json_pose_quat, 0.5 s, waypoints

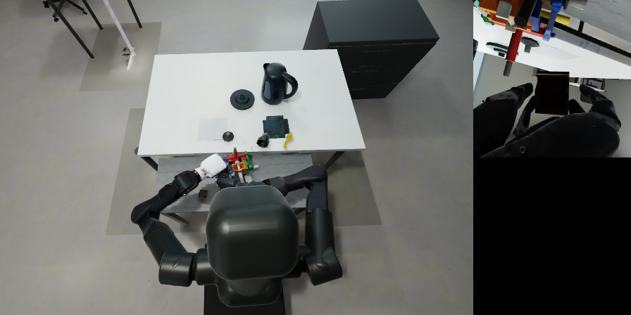R 382 90 123, 89 21 -42, -32 92 -24, 55, tips -1 92 169, -4 166 182, -10 98 117, -31 99 119, -48 100 120. L 390 100 143, 24 -7 -97, 48 -86 18, 38, tips -7 107 159, -6 170 168, 8 110 110, 33 113 109, 41 114 111. Camera 40 24 1092, 40 1 -92, -2 -100 -2
{"right": {"position": [0.382, 0.090, 0.123], "rotation": [0.541, -0.205, 0.816, -0.010], "gripper": 0.055, "thumb": [-0.001, 0.092, 0.169], "index": [-0.004, 0.166, 0.182], "middle": [-0.010, 0.098, 0.117], "ring": [-0.031, 0.099, 0.119], "little": [-0.048, 0.100, 0.120]}, "left": {"position": [0.390, 0.100, 0.143], "rotation": [0.063, 0.958, 0.258, 0.108], "gripper": 0.038, "thumb": [-0.007, 0.107, 0.159], "index": [-0.006, 0.170, 0.168], "middle": [0.008, 0.110, 0.110], "ring": [0.033, 0.113, 0.109], "little": [0.041, 0.114, 0.111]}}

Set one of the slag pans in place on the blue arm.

{"right": {"position": [0.348, 0.084, 0.139], "gripper": 0.062}, "left": {"gripper": 0.000}}
